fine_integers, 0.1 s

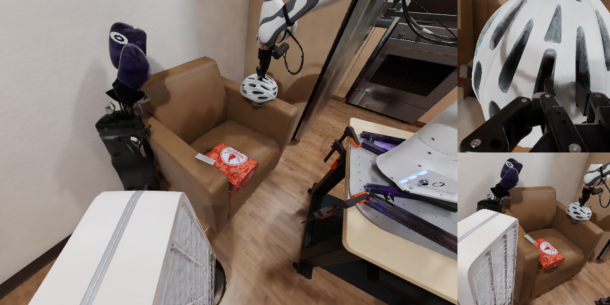R 656 -380 129, 0 -12 -99, 11 99 -12, 27. Camera 390 549 534, 31 -57 -76, -88 -47 0
65641,-38048,12887,1766,31234,-1892,2725

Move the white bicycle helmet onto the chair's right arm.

65997,-38122,13001,1767,31176,-1886,1
